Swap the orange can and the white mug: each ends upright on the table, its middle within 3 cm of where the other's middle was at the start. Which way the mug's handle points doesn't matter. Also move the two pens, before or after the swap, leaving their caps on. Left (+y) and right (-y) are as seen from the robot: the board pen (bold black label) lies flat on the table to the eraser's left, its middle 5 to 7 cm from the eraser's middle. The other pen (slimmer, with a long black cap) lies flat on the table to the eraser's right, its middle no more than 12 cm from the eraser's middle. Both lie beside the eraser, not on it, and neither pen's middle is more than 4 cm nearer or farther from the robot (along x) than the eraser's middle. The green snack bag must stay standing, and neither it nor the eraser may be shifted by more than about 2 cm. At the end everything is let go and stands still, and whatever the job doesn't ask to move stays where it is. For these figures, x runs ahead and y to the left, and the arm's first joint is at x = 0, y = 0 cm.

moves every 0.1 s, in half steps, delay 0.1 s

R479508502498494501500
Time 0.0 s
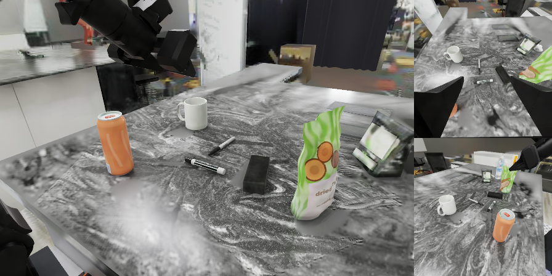C527 R484527377549564559577500436087

R456518502497490503500
R420534503495478504500
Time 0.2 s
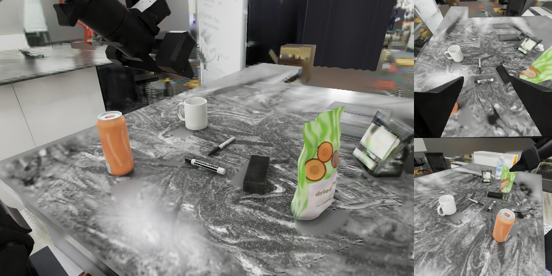C527 R480529377546565560579500439087

R395544506493470505500
R376552507490462506500
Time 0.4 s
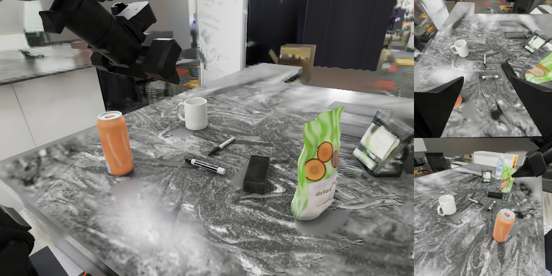C527 R470533378539567563585500447087

R368556508490458506500
R376558511491458504500
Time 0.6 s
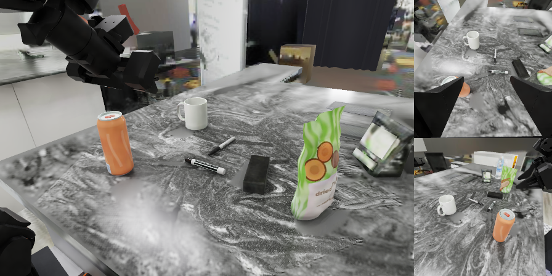C527 R457539378528570565592500460087

R385560512491458504500
R418548514493470503500
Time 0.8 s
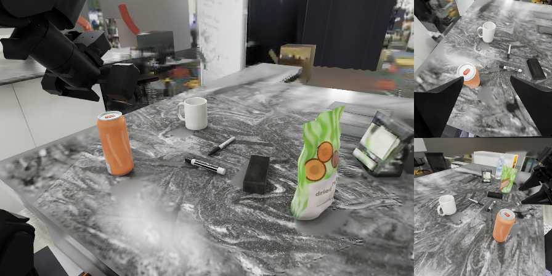C527 R445545380518573566597500475087

R448538516494480502500
R480522510498492501500
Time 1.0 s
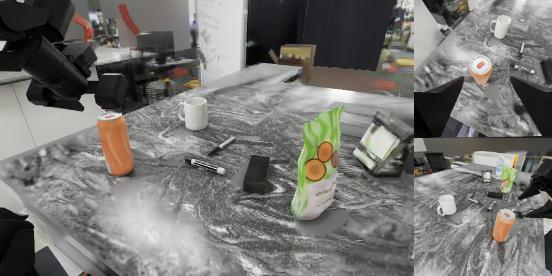C527 R439548381512574566598500482087

R493508503
hold
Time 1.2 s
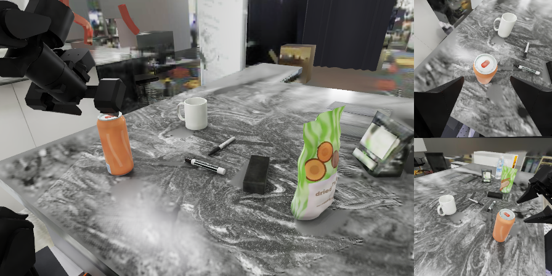C527 R439550381511574566599500483087

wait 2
R501516515
R503534529
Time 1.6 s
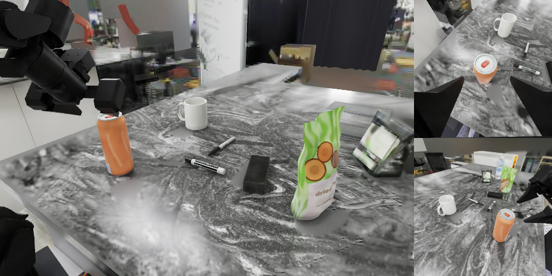C527 R439550382511574566599500483087

R505552541
R507560547
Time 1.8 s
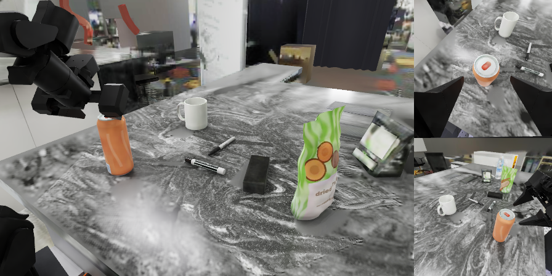C527 R439555386511574566599500483087

R507552540
R505540530
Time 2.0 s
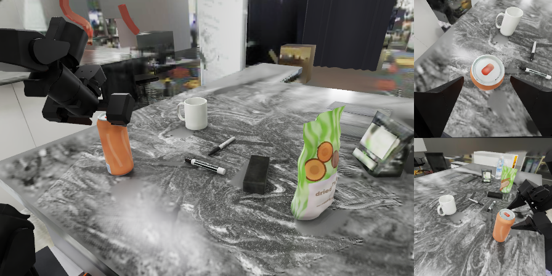C527 R440561390511574566599500483087

R503524520
R502520512
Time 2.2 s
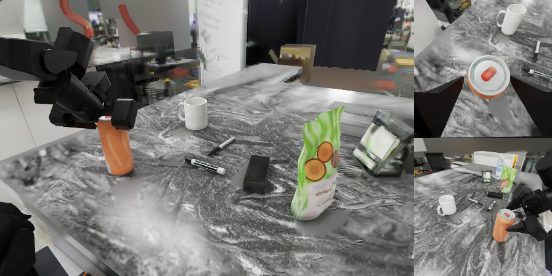C527 R440564392511574566599500483087

R500510506500500500460
R501504502498500501460
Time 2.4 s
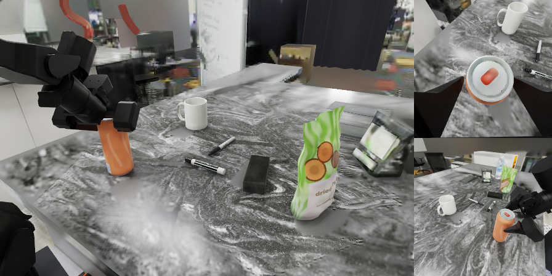C527 R440565393511574566599500483071

R498500501500500500460
R500502500500500500460
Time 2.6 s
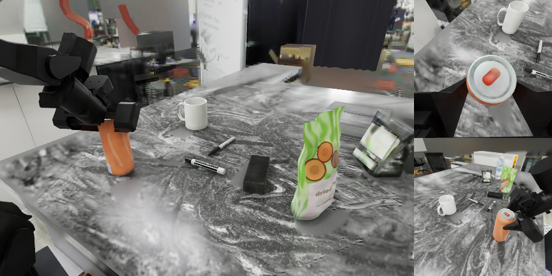C527 R440565393511574566599500483061

R500502500500500500460
R500500500500500500460
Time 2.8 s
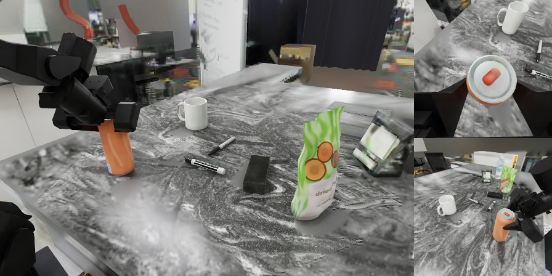C527 R440565393511574566599500483061

R499488498
R500478500
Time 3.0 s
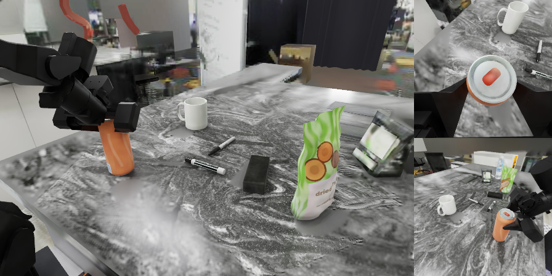C527 R440565393511575566599500483061

R500462500
R500448500
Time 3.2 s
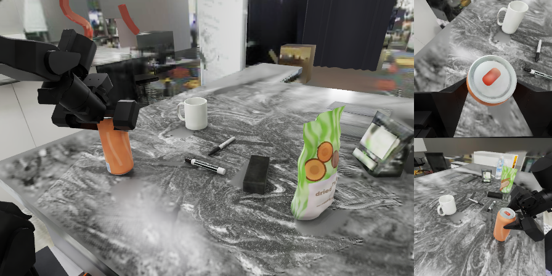C527 R440563393511575565599500483061

R500462500
R501484502
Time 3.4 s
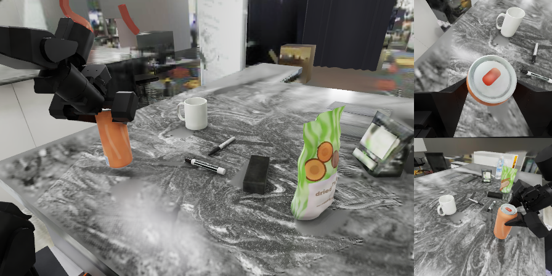C527 R440558393511575565599500483061

R501498502
hold
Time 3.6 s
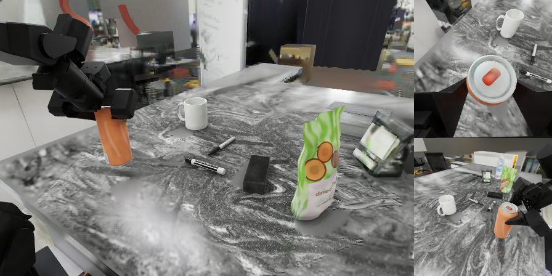C527 R440558393511575566599500483061

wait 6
R506494515
R515486533500502500490
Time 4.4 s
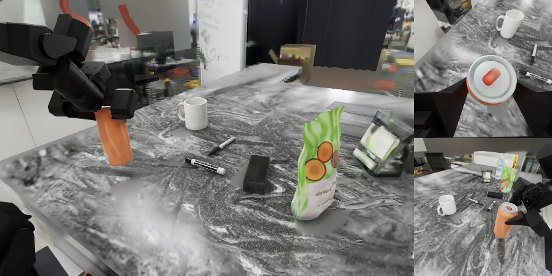C527 R440557394511575566599500483061

R532488561500506500490
R540494581500506500490
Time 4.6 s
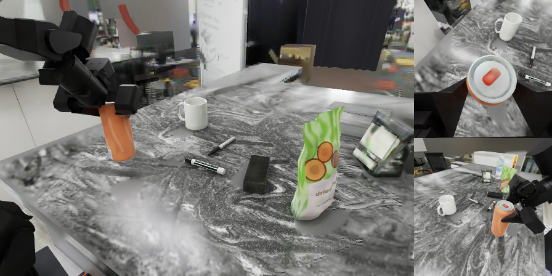C527 R443556399512575565598500481061

R546506592500508500490
R547516594500508500490
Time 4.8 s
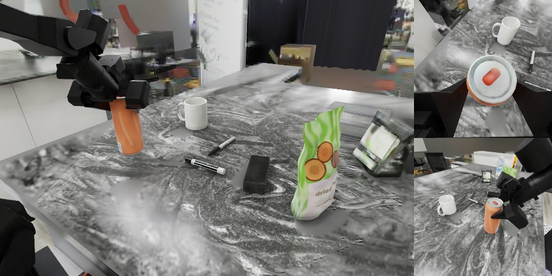C527 R448556408514575565598500479061

R537526574
R526532552502504499490
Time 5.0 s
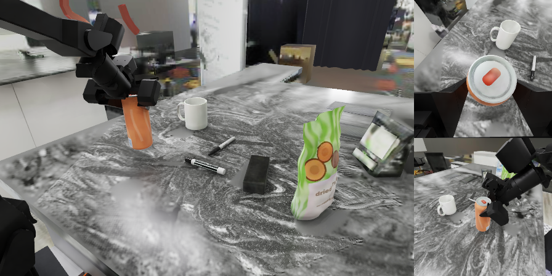C527 R452559417515575565597500477061

R514530527
R506526515
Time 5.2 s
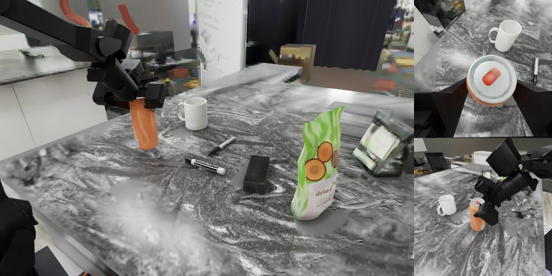C527 R453563420516574565597500476061

R504520505
R503516501
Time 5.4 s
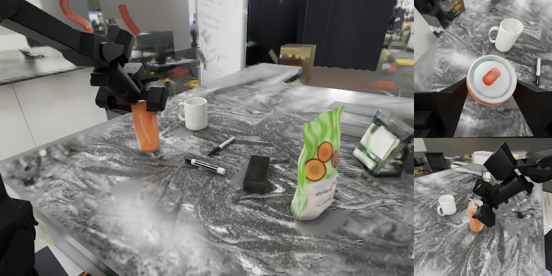C527 R453565421516574565597500476061

R500508500
hold
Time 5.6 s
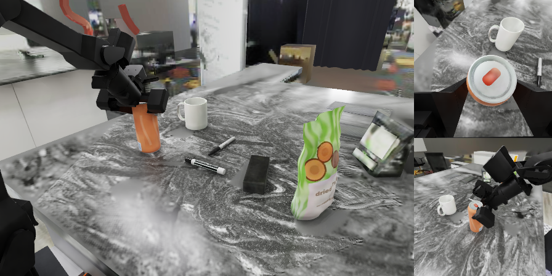C527 R453565421516574565597500476061

hold
hold
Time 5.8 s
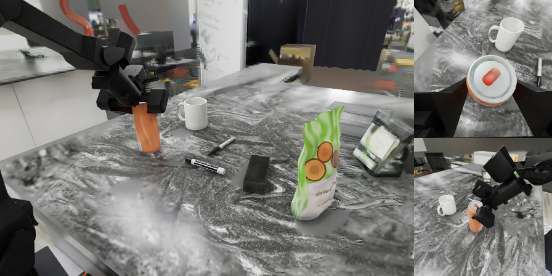C527 R453565421516574565597500476061

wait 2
R500500500498500501526
R500498500498500501526
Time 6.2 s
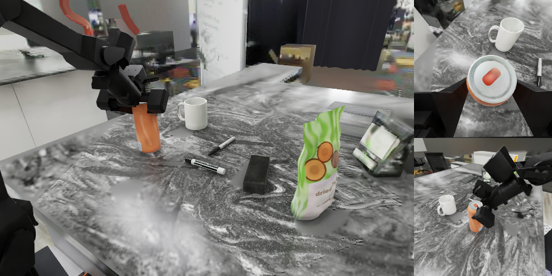C527 R453565421516574565597500476062

R499476498500500500524
R500456494
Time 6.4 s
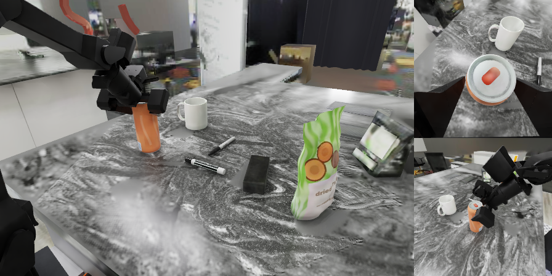C527 R453564420516575564597500476087

R501448502
R502452510
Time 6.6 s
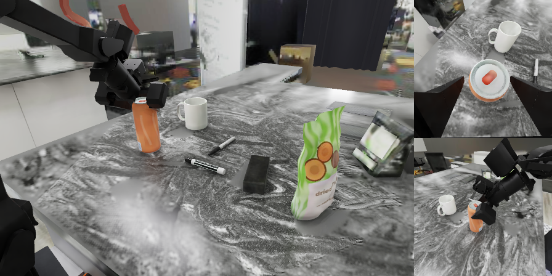C527 R453559420516574565597500476086

R514462548504500499500
R527470582508502499500
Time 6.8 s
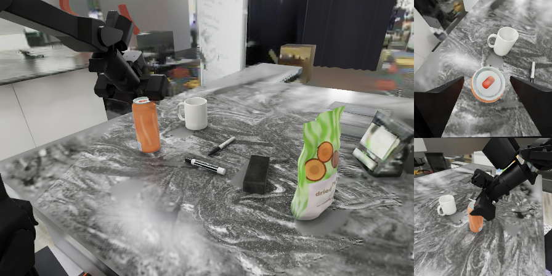C527 R454556423516574565597500476086

R560484601512506498500
R585490604514510497500
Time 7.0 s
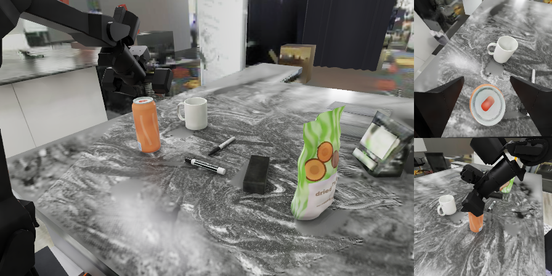C527 R459554434518571568597500474086

R608504585513516495500
R615512565511518496500
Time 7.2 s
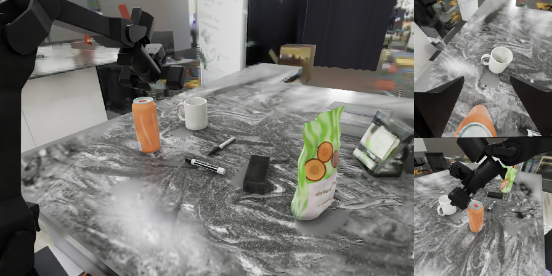C527 R470555444522568570595500469086

R590518545507514497500
R558522534506508498500
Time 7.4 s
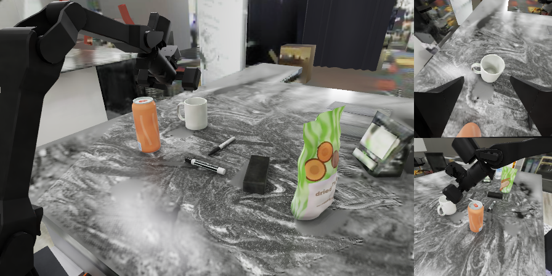C527 R481557448527566570593500464086

R522512517
R505502507
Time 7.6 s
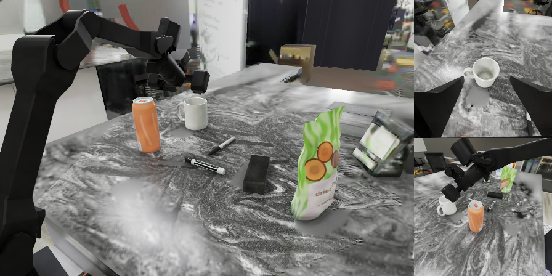C527 R483560451528565571593500463086

hold
R500496500
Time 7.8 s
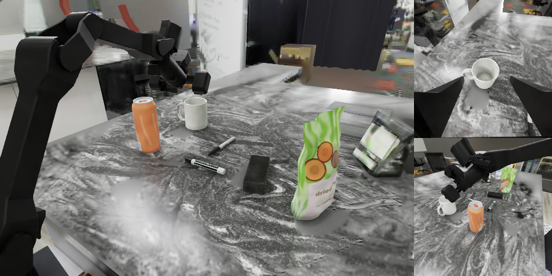C527 R483560451528565571593500463086

R498496501
hold
R506510515
R511522530
R515538539
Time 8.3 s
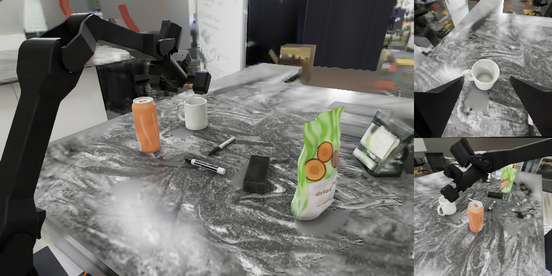C527 R484561453528565571593500463086

R517544545
R516540537
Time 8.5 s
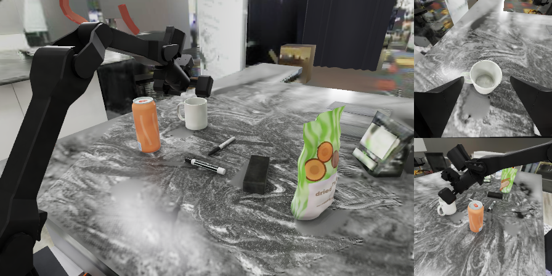C527 R486565456528565571593500463086

R513528527
R508518516
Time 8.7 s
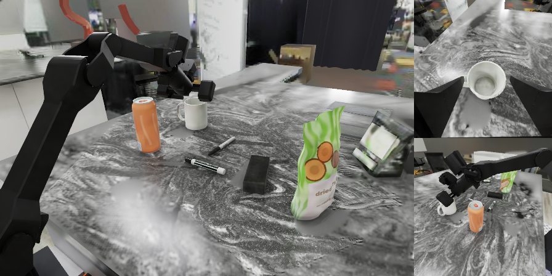C527 R487569460528565571593500463086

R507512512
R502508506500500500460
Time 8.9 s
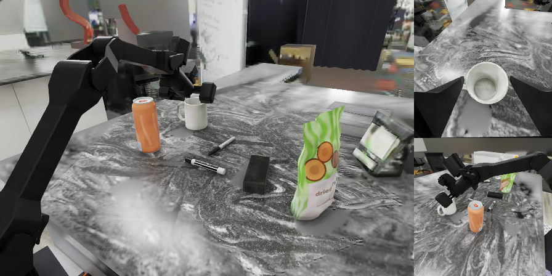C527 R488571461528565571593500463086

R501502502500500500460
R500500500500500500460
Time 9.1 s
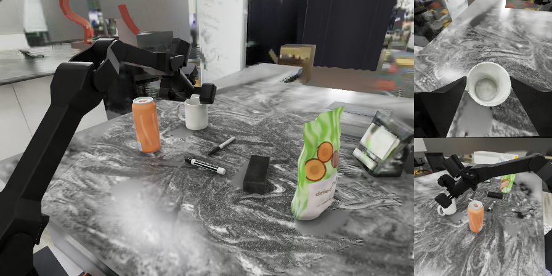C527 R487571462528565571593500463074

R500500500500500500460
R503500501502500499460
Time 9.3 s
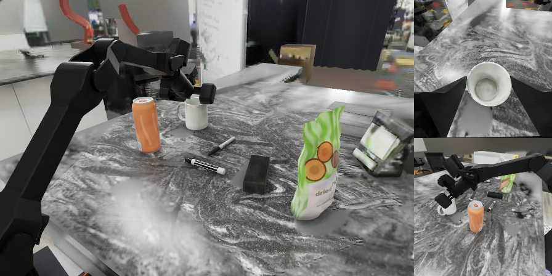C527 R487571462528565571593500463074

R502500499500500500460
R502488499
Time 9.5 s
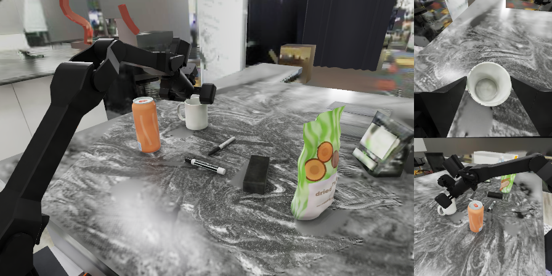C527 R487571462528565571593501463074

R500476500
R497462499
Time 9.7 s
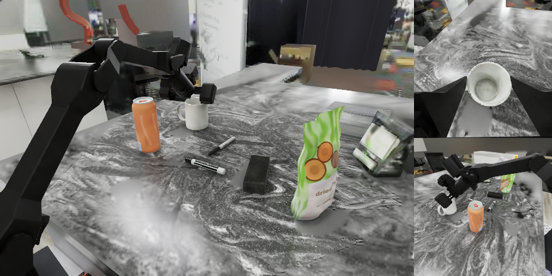C527 R487571461527566570593501463074

R497444499
R498460501
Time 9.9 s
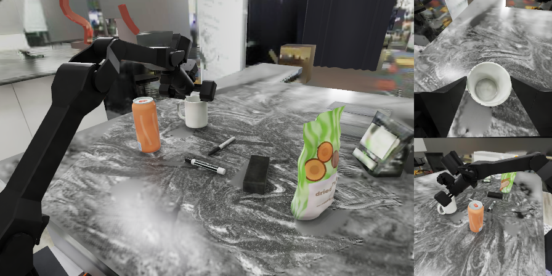C527 R487566461527566570593501463074

R501480502
R501494502
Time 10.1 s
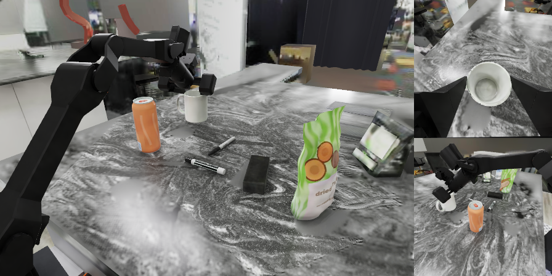C527 R488564462528566570593501463074

R501496502
R501494502
